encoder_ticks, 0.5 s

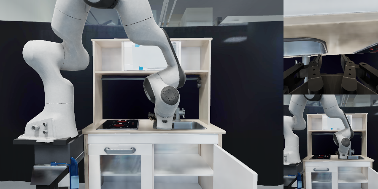R joints -44 41 44 -135 61 138 -15, 434 204 270, -5 90 -44, -100 -2 6, 41. Camera 371 -753 437, -4 100 -3, 100 4 0
1549,2518,2553,508,2737,3615,1873,41

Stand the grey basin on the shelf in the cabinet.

1548,2604,2530,555,2728,3598,1825,41
